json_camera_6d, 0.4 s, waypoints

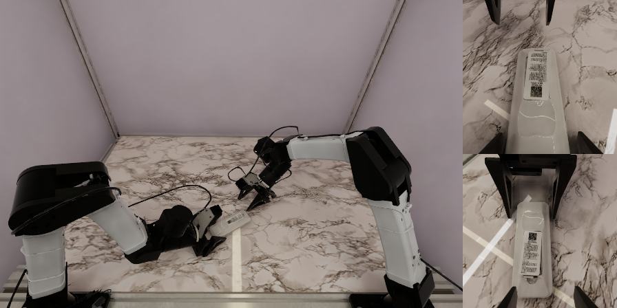R 46 160 712, -64 75 17, -53 -59 61, 50. L -45 247 690, 73 11 68, 52 56 -65, 66. Camera 644, 2 -77 -64
{"right": {"position": [0.046, 0.160, 0.712], "rotation": [-0.559, -0.303, -0.772, -0.526, -0.590, 0.612], "gripper": 0.050}, "left": {"position": [-0.045, 0.247, 0.690], "rotation": [0.447, -0.824, -0.350, 0.518, 0.557, -0.649], "gripper": 0.066}}

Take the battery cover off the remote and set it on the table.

{"right": {"position": [0.048, 0.173, 0.709], "rotation": [-0.559, -0.356, -0.749, -0.537, -0.533, 0.654], "gripper": 0.050}, "left": {"position": [-0.043, 0.242, 0.690], "rotation": [0.428, -0.833, -0.351, 0.528, 0.545, -0.651], "gripper": 0.066}}
